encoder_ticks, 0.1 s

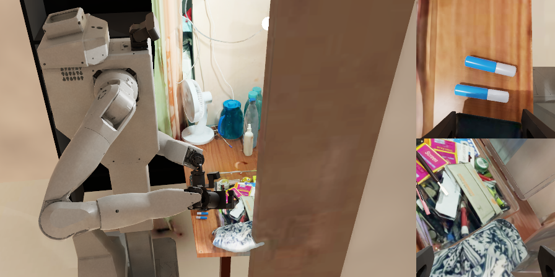R joints 51 -49 -25 128 -8 -10 32, 379 -342 216, 66 48 -58, 74 -51 43, 88. L joints -3 11 -48 -105 -50 44 67, 297 -157 27, 1 -48 -88, -100 1 -1, 55. Camera 144 -1528 1330, 11 82 -56, 99 -13 0
2623,1485,1761,3506,1960,1929,2416,88,2019,2174,1507,849,1483,2547,2815,55

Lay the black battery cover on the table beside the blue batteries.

2623,1485,1761,3506,1960,1929,2416,89,2020,2173,1504,853,1502,2545,2803,13
